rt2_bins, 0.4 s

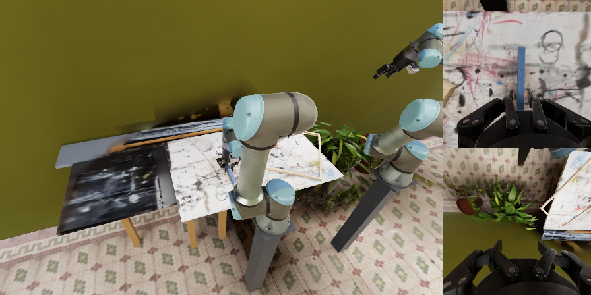R 372 -446 423, 49 0 -87, 2 100 1, 87. L 348 461 29, 1 0 -100, 5 100 0, 37. Camera -430 807 929, 70 -27 -66, -35 -94 1

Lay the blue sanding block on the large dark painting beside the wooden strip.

0 128 128 128 128 128 128 0 129 128 127 128 127 128 255
